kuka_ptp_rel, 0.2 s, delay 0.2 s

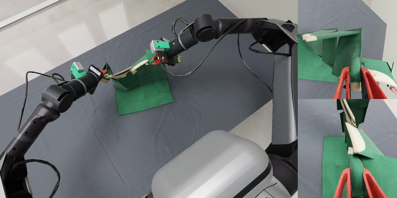R joints 46 128 -71 5 -48 -9, 515 -173 314, 35 62 -70, 91 -41 9, 12. L joints -44 153 -89 1 40 -79, 582 30 315, 37 -67 -64, 8 -67 74, 12. Camera 218 67 926, 27 -19 -94, -58 -82 0

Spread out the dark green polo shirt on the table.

R: GRIP(0.0)
L: PTP_REL {A1 0.08, A2 0.01, A3 0.02, A4 0.12, A5 -0.04, A6 -0.05}
L: GRIP(0.0)
